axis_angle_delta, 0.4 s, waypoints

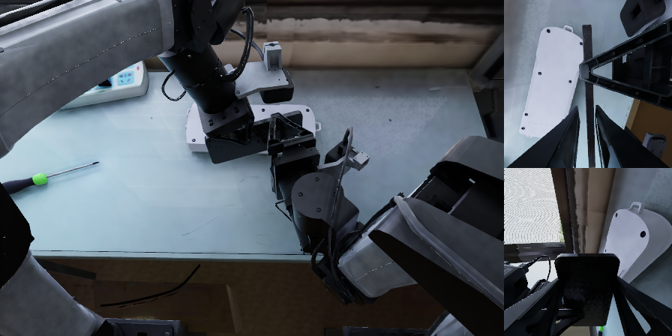R 319 -27 98, 94 29 -16, -15 -6 -99, 71. L 315 31 116, -6 -32 -95, -94 -30 16, 25. Camera 50 -12 557, 42 5 -91, 3 -100 -5

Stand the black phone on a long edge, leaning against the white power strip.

right position: 0.0 0.0 0.0; rotation: -0.07 0.08 -0.99 0.1; gripper: 6.5
left position: -0.1 -0.1 0.5; rotation: -0.47 -0.86 -0.18 1.2; gripper: 0.7
